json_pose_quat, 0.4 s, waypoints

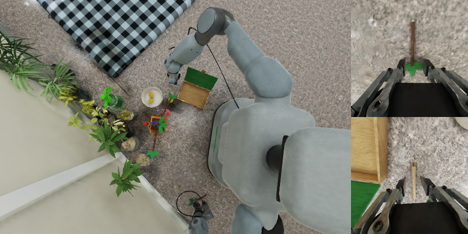R 361 -398 22, 0 0 -100, 100 -1 0, 39. L 60 477 22, -7 -4 -100, -62 79 1, 35. Camera 286 -44 1251, 2 -6 -100, -99 -15 -1
{"right": {"position": [0.361, -0.398, 0.022], "rotation": [0.001, -0.710, -0.704, 0.002], "gripper": 0.039}, "left": {"position": [0.060, 0.477, 0.022], "rotation": [0.038, 0.326, -0.944, 0.010], "gripper": 0.035}}

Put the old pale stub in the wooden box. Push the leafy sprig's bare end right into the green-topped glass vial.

{"right": {"position": [0.362, -0.397, 0.011], "rotation": [-0.001, -0.710, -0.704, -0.001], "gripper": 0.000}, "left": {"position": [0.059, 0.475, 0.011], "rotation": [0.038, 0.327, -0.944, 0.011], "gripper": 0.000}}
